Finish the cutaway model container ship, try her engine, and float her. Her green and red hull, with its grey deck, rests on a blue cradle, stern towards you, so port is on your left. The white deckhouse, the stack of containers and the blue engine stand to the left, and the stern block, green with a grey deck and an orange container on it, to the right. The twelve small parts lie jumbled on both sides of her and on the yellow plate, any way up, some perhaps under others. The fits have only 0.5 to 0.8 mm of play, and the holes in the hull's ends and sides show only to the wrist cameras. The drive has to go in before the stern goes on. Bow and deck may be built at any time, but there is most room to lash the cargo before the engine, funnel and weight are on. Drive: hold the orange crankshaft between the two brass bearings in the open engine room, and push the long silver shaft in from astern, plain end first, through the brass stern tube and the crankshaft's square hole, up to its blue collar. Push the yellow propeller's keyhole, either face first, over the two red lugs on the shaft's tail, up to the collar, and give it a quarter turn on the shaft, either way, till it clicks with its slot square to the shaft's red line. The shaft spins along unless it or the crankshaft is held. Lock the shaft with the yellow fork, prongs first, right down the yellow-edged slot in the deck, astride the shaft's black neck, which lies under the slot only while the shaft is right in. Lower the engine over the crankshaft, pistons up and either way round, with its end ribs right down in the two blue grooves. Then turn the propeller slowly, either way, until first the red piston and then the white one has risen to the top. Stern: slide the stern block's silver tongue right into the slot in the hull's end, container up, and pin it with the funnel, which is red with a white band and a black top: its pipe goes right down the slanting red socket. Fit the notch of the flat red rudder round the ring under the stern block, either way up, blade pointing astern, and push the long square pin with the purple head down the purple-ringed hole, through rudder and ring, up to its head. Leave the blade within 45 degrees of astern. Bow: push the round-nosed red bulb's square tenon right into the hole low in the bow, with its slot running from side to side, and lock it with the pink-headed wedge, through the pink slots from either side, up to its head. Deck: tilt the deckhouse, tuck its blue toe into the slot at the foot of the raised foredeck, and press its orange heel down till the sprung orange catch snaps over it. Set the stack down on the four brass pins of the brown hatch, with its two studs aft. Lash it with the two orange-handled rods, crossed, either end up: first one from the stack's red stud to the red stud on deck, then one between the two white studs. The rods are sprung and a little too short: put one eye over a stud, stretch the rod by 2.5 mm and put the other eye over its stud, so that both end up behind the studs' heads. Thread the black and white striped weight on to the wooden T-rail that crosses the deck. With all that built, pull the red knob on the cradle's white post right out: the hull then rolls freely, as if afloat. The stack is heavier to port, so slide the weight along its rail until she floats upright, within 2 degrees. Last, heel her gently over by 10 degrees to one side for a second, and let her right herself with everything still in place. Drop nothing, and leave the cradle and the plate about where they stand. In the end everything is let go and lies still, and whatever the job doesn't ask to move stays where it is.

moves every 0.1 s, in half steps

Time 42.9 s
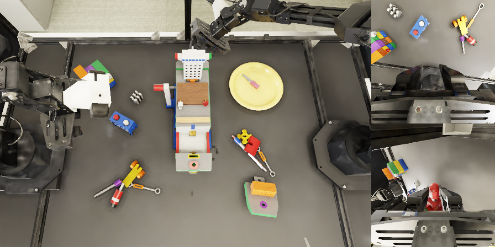C571 R502654359432571483572570500022 L436626293500600499520499402039

R498500483
R498500483
R498500483
R501500483
R501500483
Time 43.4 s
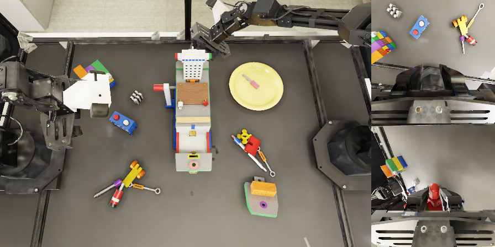C571 R502654355431571483572570500022 L436626293500600499520499402039

R500500492
hold
hold
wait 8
R503498506500500500514 L506512489501494501500
R507498516500500500511 L514524476501486501500
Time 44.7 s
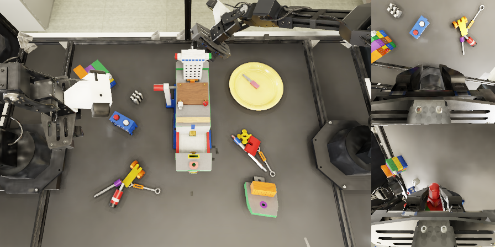C571 R502654355431571482572570500027 L437627292500600499523499403039

R507500516500500500509 L525538460501478499500
R506498519 L530548447501472499500
R516494526 L541562429503460497500
R524484532503506500500 L548574414504452496500
R536472532503506500500 L558574407504452493500
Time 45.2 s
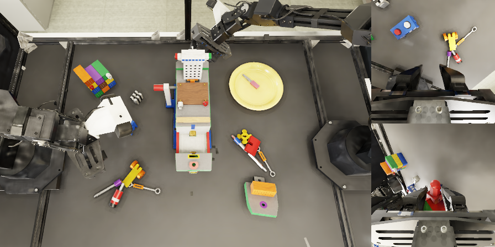C571 R503652354432571481572570501032 L446639277503600502553500415039

R544468530501506499500 L562568412503454492500
R563460532506498495531 L548562428503462492500
R577456529512488492531 L539554439504468493500
R607454512523466481519 L527544461503480494500
R632456495532448470500 L519536477500490494500
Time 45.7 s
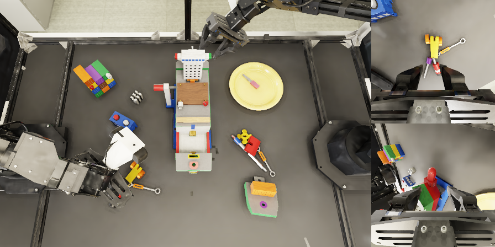C571 R517642354440577478575564520062 L454652264506600505573500432039

R634460462535440467500 L512518492
R628462438535440467500 L504506499
R621468422534444469500
R613468413532444470500
R608472407529448473500
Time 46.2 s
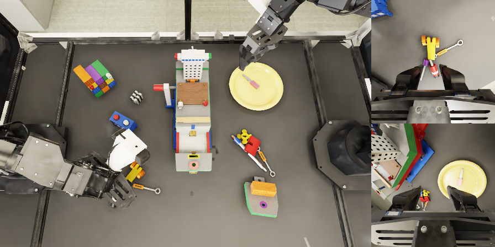C571 R543632337470593480564535568062 L456654263507600505574498433039

R605474404526452473500
R597480401526458473500
R590482397525460474500
R577486401522466477500
R568492409518472478500
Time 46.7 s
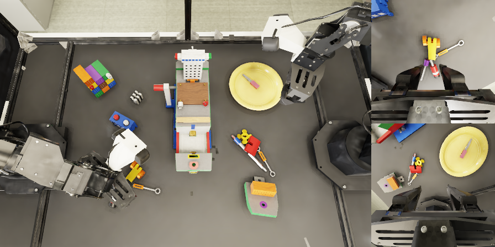C571 R562624312490599493540511591062 L455654263507600505574499433039

R555498424513478482500
R545504436512482483500
R530516459509490486500
R518526469506492489500
R509524492503498492500
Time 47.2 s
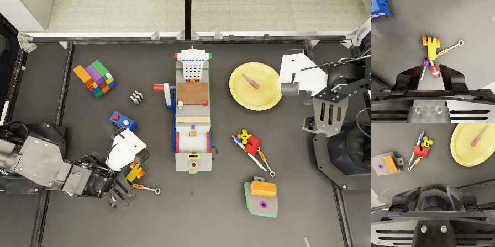C571 R570624298497600499527502596062 L455654263507600505574498433039

R503518503502502493500
R498514510500506494500
R497512511500506494500
R497512511500506494500
R497512511500506494500
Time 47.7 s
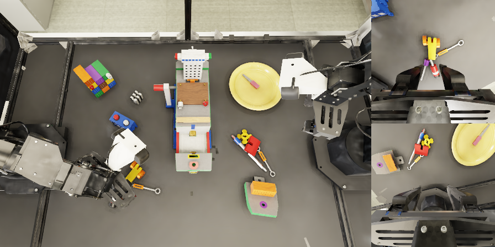C571 R570625297498600499527501596062 L455654263507600505574498433039

R497510508499504496500
R498506507
R500504506
R498502504
hold
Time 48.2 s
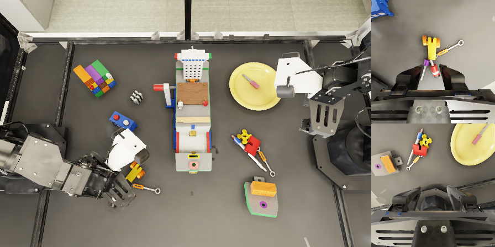C571 R570626298500600499528501596062 L455654263507600505574498433039

hold
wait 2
L495498486499488501500
L488494473494476503500
L479492454490462507500
L474490445487452507500
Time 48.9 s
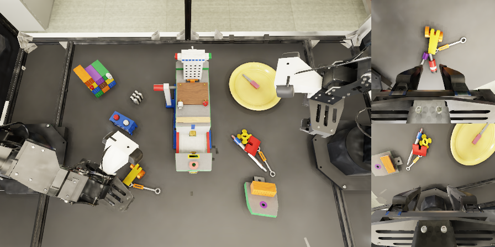C571 R570626298500600499528501596062 L452654258504600503585498447039

L480506453490462507500
L487520466493474504500
L494520481496486504500
L496514493498492504500
L496508498
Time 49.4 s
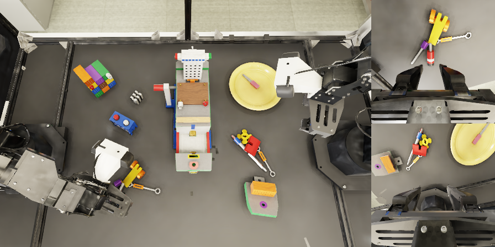C571 R570626298500600499528501596062 L450655253502600499592498461039

L497506500
L497506500
L497506500
L497504500
hold
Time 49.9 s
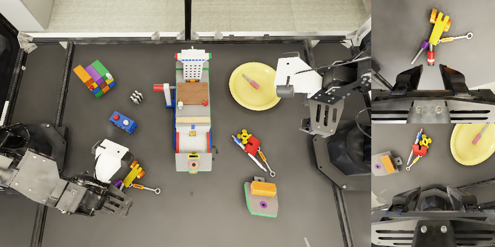C571 R570626298500600499528501596062 L450656253501600499592499462039

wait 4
L499518499
L496534496500502500500
L496548496
L499552496
L499544499
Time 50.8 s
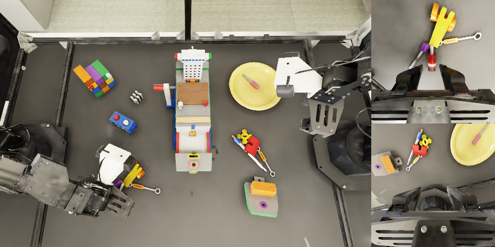C571 R570626298499600499528501596062 L449664252500600499592499461039

L503532500
L501520501
L501514501
L500510500
L500510500
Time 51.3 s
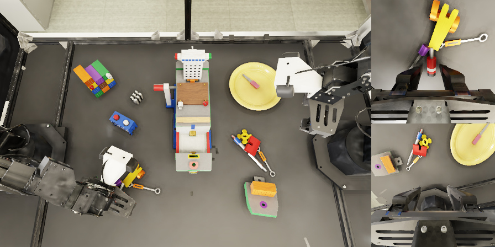C571 R570626298499600499528501596062 L449669252501600499592499461039

L501504501
hold
hold
hold
L500500500500502500462
L501500501500500500462
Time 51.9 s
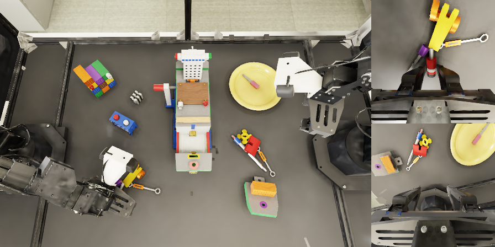C571 R570626298499600499528501596062 L449669252501600499592499461021

L500500500500500500476
L500500500500500500483
L500500500500500500483
L500500500500500500484
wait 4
L504480493500500497490
L509460486497500494490
L497460462497500494490
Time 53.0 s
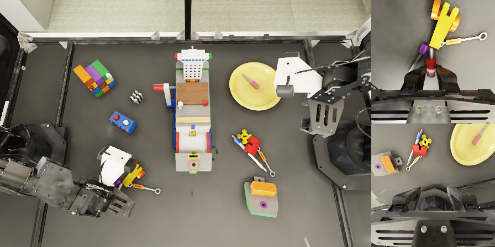C571 R570626298499600499528501596062 L448667251501600499592499462018

L486470442497500494490
L471486428499502499490
L464496427
L471508445500500500490
L479516460
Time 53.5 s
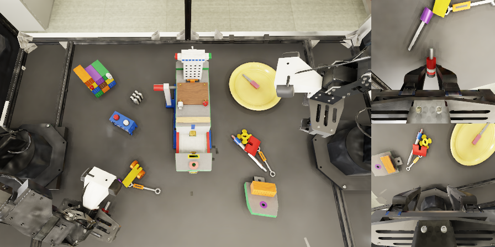C571 R570626298499600499528501596062 L441666238501600500592499461018

L491518478
L498514489
L499512496
L499510499
L499506499
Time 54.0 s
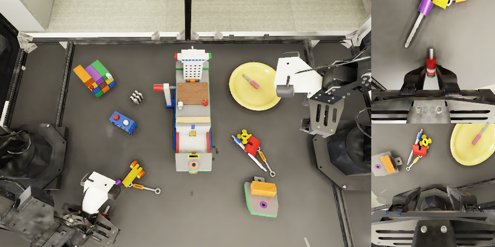C571 R570626298499600499528501596062 L440669236501600499592499461018

hold
hold
hold
L500502500500500500514
L499502501500500500512
L500500500500500500509
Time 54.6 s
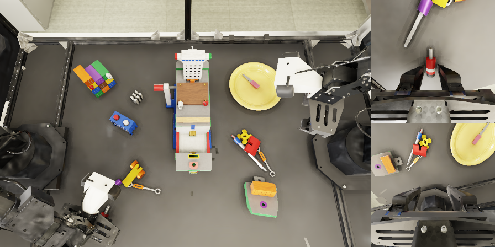C571 R570626298499600499528501596062 L441669236502600499592498462028

hold
L503484497499500499500
L510466490496500496500
L516450499497502494510
L521442508497504494510
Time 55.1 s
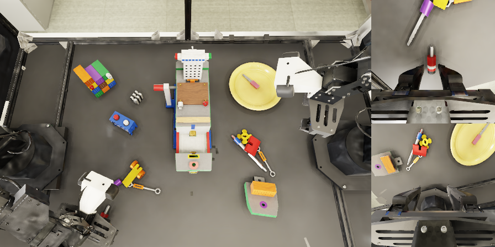C571 R570626298499600499528501596062 L440665236502600499592498461035

L530448541499516490506
L537456569502524487500
L549458596502530484500
L553458609503536483500
L552462602503532483500
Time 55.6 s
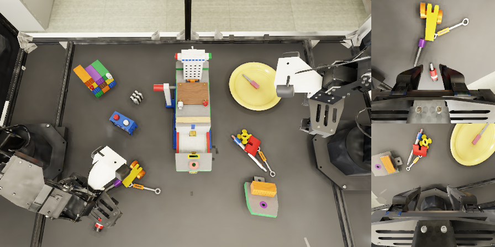C571 R570626298499600499528501596062 L448656253510600499580491440038

L545466589503526483500
L535488561503520489500
L527508541502516493500
L518512522502508496500
L511506512
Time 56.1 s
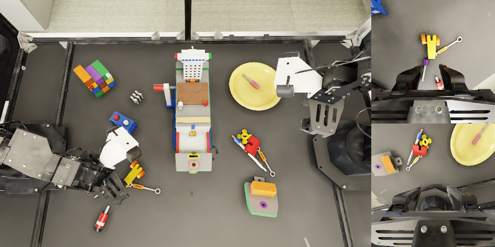C571 R570626298499600499528501596062 L454655263515599498571488430038

L505500506
L505500506
L505500506
L507498504
L504500504
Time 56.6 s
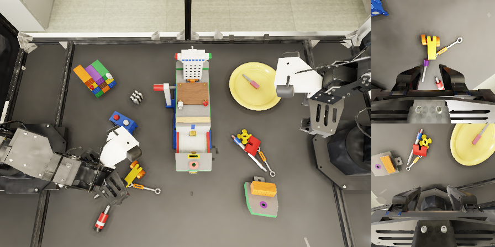C571 R570626298499600499528501596062 L454655263515599499571488430038

L503498503
hold
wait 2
L514510503
L527522505
L524536505499498501500
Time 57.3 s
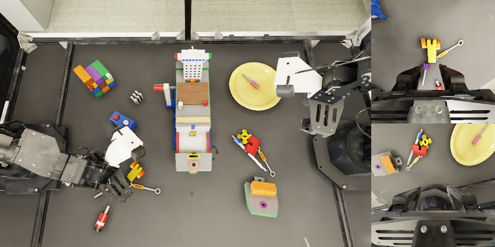C571 R570626298499600499528501596062 L456658265514599499570489430038

L515542505
L510536502
L504526502
L500518500
L497514500
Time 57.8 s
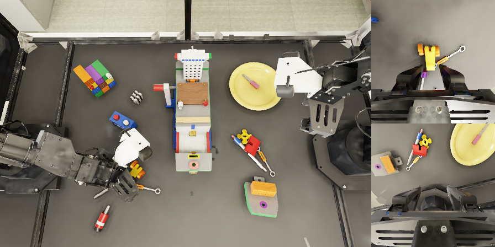C571 R570626298499600499528501596062 L458664265515599499571488430038

L497512500
L497510500
L497508500
L494506500
L494504500
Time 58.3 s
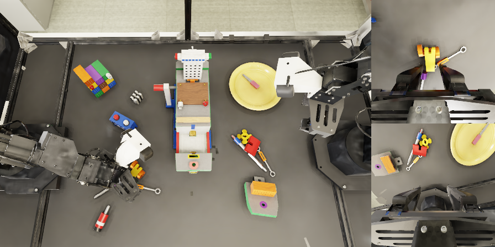C571 R570626298499600499528501596062 L458666265515599498571488430038

L494502500
L496502498
L497504500
L497504500
L497504500
L499506499
L499508499
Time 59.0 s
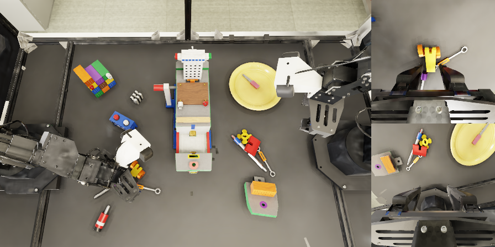C571 R570626298499600499528501596062 L458667265515599498571488430038

L499510499
L500508500
L499506499
hold
hold
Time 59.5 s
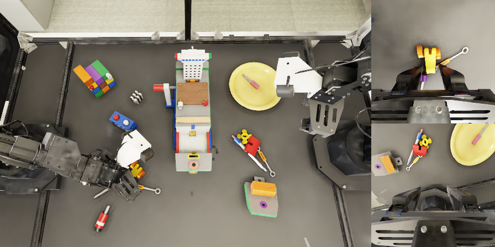C571 R570626298499600499528501596062 L458668265515599498571488430038

hold
hold
L500500500501500501462
L500500500501500501462
L500500500501500501477
L501498499500500500481
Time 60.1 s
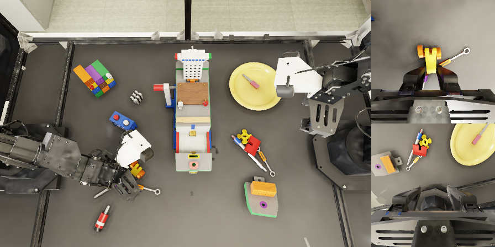C571 R570626298499600499528501596062 L458668265514599499571489430020

L501498499500500500481
L501498499500500500481
hold
L504498499
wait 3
L509478489499502499490
L515458481496504496490
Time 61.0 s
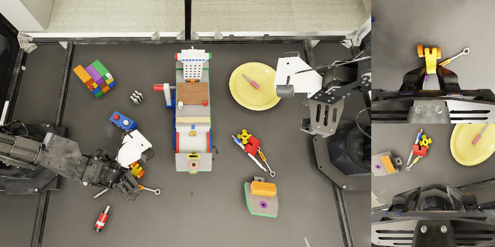C571 R570626298499600499528501596062 L458667265513599499571490430020

L510466455491504505490
L501482434488504517490
L497494409484506526490
L495500395481506532490
L496502399481504529490
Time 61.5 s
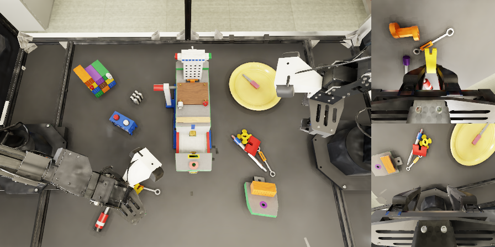C571 R570626298499600499528501596062 L459664248498599488571493430020

L496502408484502526490
L494512438487502521490
L490520460491500517490
L494518481495500510490
L499514490
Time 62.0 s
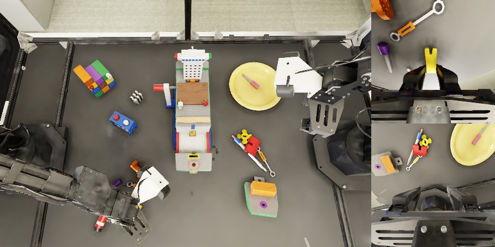C571 R570626298499600499528501596062 L457667238484597482572499431020

L502508496
L502506496
L502502496
hold
hold
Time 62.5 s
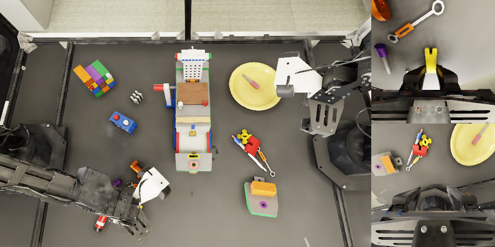C571 R570626298499600499528501596062 L457669238484597481572499431020

hold
hold
hold
L499500499500500500514
L499500501501500501512
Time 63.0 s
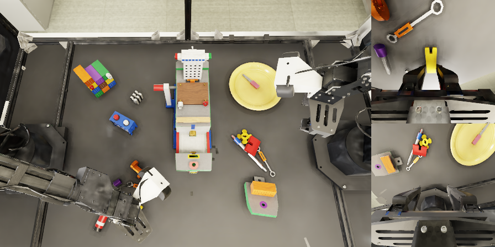C571 R570626298499600499528501596062 L458669238484597481572498430026

L499500501501500501510
hold
L505488506501498499500
L510474510500496497500
L501464518501490499500
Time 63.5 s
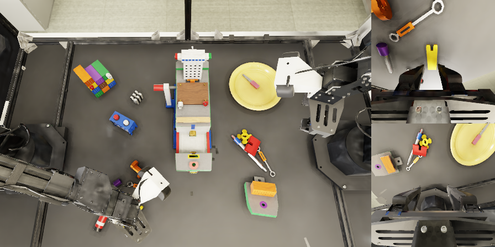C571 R570626298499600499528501596062 L457667238484597482572499430031

L489462524501484501500
L476466542504468502500
L464474555507452502500
L461478572510430502500
L458482583514414503500
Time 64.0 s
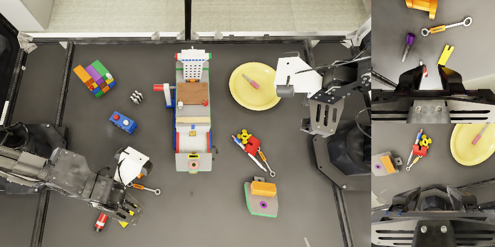C571 R570626298499600499528501596062 L452660247490598482591501459031

L469484587515402505500
L481486589517398503500
L504484581517398503500
L523480574516398502500
L535486563514408503500
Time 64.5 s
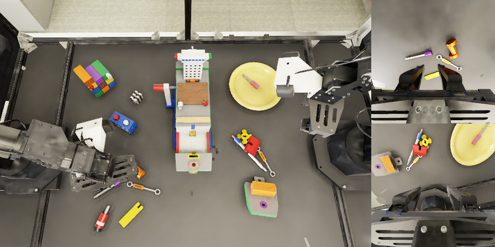C571 R570626298499600499528501596062 L453655264501600491593503537031

L545490554514416506500
L550496541513430505500
L550500530510442505500
L542510521508458503500
L533520515506470503500
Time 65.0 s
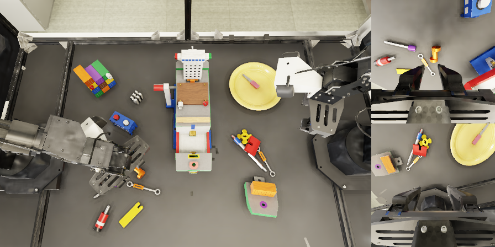C571 R570626298499600499528501596062 L463654270502600499566499575031

L518518511503482503500
L510510507501490501500
L505506509
L503504509
L500504508
L500506508
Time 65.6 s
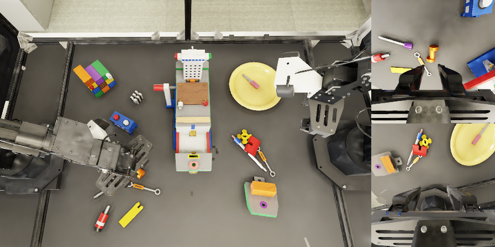C571 R570626298499600499528501596062 L465655270502600500562498578031

L500504506
hold
hold
hold
L489520505500500503500
L476542512
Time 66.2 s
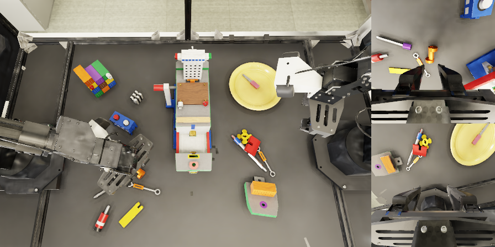C571 R570626298499600499528501596062 L465657271502600501561499579031

L476556509
L479562506
L489550502
L496536501
L496524498
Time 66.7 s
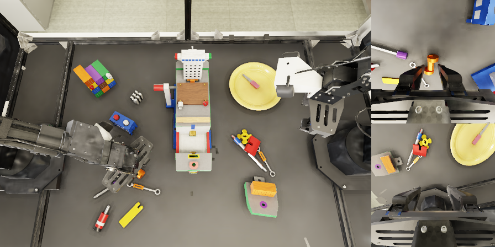C571 R570626298499600499528501596062 L464666272501600501560499580031

L494516500
L494512500
L494510500500502500500
L494508500
L493506498
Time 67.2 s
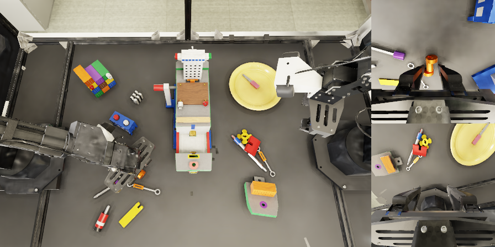C571 R570626298499600499528501596062 L465668272502600500560498580031

L490506498
L489506500
L489504500
L492504500
L494502500
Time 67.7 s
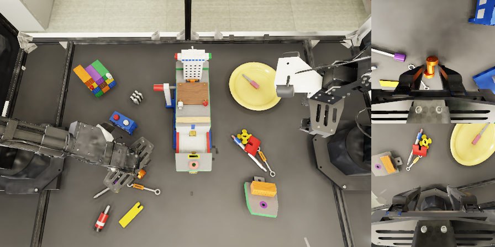C571 R570626298499600499528501596062 L464669272501600501561499579031

hold
hold
hold
hold
L499500499500500500469
L499500499500500500469
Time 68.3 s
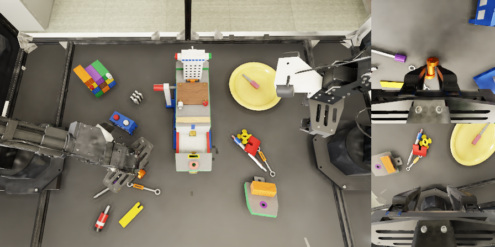C571 R570626298499600499528501596062 L463669272501600501561499579015

L500500500500500500483
L500500500500500500489
L501500499500500500489
L500500500500500500489
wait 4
L509476497500500497490
L517452498500500494490
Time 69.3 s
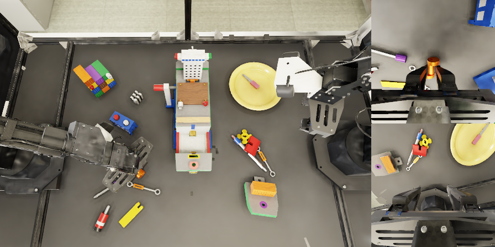C571 R570626298499600499528501596062 L463667272501600501561499579013

L524426499499502493490
L528412501499504493490
L547392503502508493490
L562374508503512492490
L575370512505516490490
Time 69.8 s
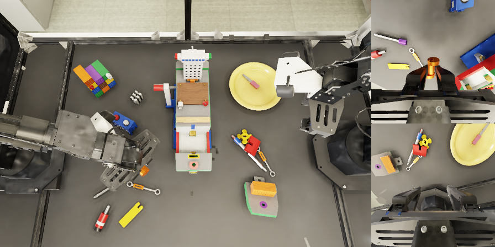C571 R570626298499600499528501596062 L471647272504600502566496575013

L579370517505518490490
L587368520506522489490
L590370523506526489490
L598378529509534486490
L605384533511540482490
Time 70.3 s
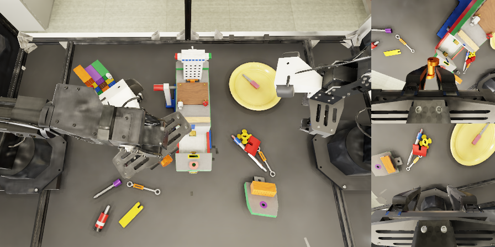C571 R570626298499600499528501596062 L489621276512599504581488557013

L614424546512558475490
L623458555517572468490
L582530552515562469490
L540580542512550475490
L508604529509532483490
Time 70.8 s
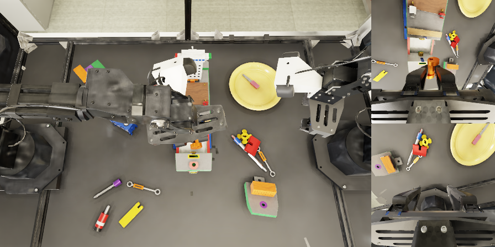C571 R570626298499600499528501596062 L506626285530595503595470513013

L497598520506522486490
L494582514502514490490
L494572514502510493490
L497554511503506497490
L501536510
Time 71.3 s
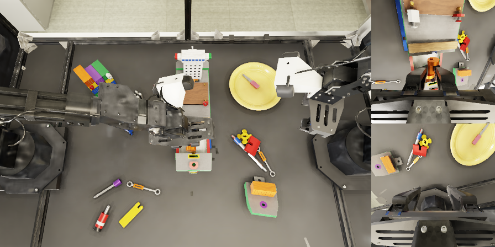C571 R570626298499600499528501596062 L504643287534594502594466503013

L503516506
L503506506
L504498507
L503498506
L503496506
L504496507
